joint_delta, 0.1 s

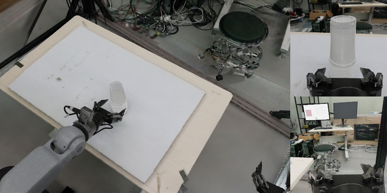R joints -76 81 32 115 7 -24 -7, 541 -203 151, 96 15 -25, 16 -99 -1, 88. L joints 93 -51 -44 -114 -46 25 -10, 461 422 85, 86 7 -50, 8 -100 0, 88. Camera 92 27 1004, 44 29 -85, 56 -83 0

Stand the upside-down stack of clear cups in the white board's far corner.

L453504532536506498499498
